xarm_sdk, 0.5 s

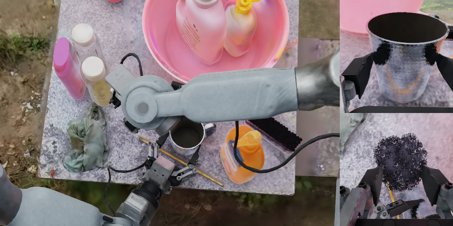R 442 55 90, 21 7 -97, 60 -80 7, 43. L 384 -41 56, 75 -62 -24, -64 -77 0, 75. Camera 117 35 1191, 28 -4 -96, -14 -99 0
right.set_servo_cartesian([442.0, 55.3, 90.2, 175.9, -12.3, 37.5])
right.set_gripper_position(400)
left.set_servo_cartesian([384.2, -41.1, 55.5, 179.4, -75.9, -39.1])
left.set_gripper_position(688)

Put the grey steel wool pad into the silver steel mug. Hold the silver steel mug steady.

right.set_servo_cartesian([426.1, 9.5, 147.4, 177.4, -11.7, 58.8])
right.set_gripper_position(0)
left.set_servo_cartesian([384.2, -41.0, 55.4, 179.5, -75.9, -39.1])
left.set_gripper_position(308)
